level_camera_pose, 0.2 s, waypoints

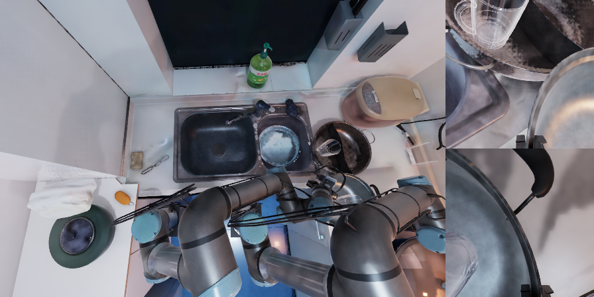R 682 877 -93, -27 96 -2, 81 22 -54, 10. L 476 876 58, 49 81 32, 80 -27 -53, 9. Camera 983, 0 96 27, 100 0 0
R671719227473596498581522446010 L619719265549581532580473447009

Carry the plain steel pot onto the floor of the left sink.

R643715230473596503570522432000 L599715275555580523569472433000
